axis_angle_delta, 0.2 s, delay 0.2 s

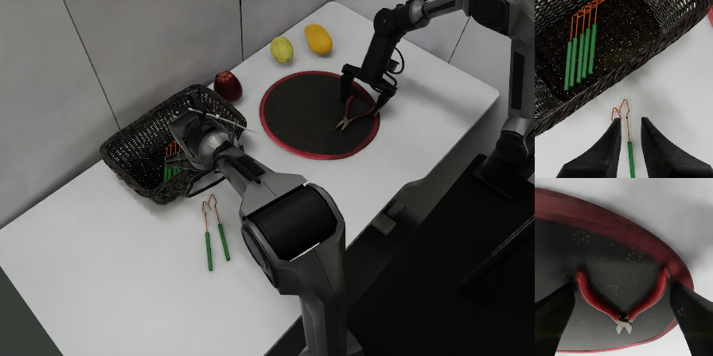R 354 -261 20, -5 34 -94, -99 -12 1, 87. L 408 185 138, 26 -22 -94, -58 -82 3, 17. Camera -14 451 839, 38 -39 -84, -71 -71 1

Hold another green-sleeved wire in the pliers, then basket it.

right position: 0.0 0.0 0.0; gripper: 8.8
left position: -5.5 3.1 -2.0; rotation: 0.27 0.09 0.96 5.3; gripper: 1.6
